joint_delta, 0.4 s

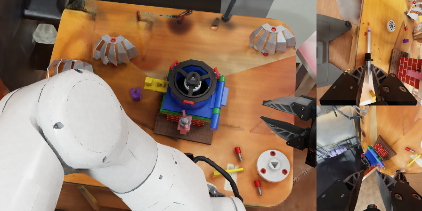R joints -39 -14 -7 -98 172 26 10, 385 -185 193, 51 75 -42, -62 -2 -79, 30. L joints 14 -104 56 -85 69 -42 -52, 306 -27 19, 48 15 -86, 88 -3 48, 12. Camera 95 19 924, 39 -1 -92, -2 -100 0

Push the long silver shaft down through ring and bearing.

R500500500500500500500501 L471512482464481499485488
